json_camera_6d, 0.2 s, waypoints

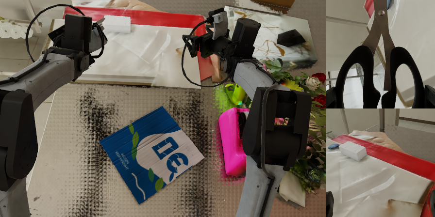R 112 -247 794, -59 -56 57, 80 -45 39, 98. L -285 -195 748, -43 -38 82, 40 73 56, 85. Camera 714, 9 -53 -84
{"right": {"position": [0.112, -0.247, 0.794], "rotation": [-0.037, -0.694, -0.719, 0.804, -0.448, 0.391], "gripper": 0.098}, "left": {"position": [-0.285, -0.195, 0.748], "rotation": [0.808, -0.566, 0.162, 0.399, 0.729, 0.556], "gripper": 0.085}}

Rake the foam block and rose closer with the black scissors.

{"right": {"position": [0.096, -0.250, 0.799], "rotation": [-0.027, -0.668, -0.744, 0.770, -0.489, 0.411], "gripper": 0.098}, "left": {"position": [-0.281, -0.247, 0.736], "rotation": [0.831, -0.504, 0.237, 0.246, 0.714, 0.656], "gripper": 0.043}}
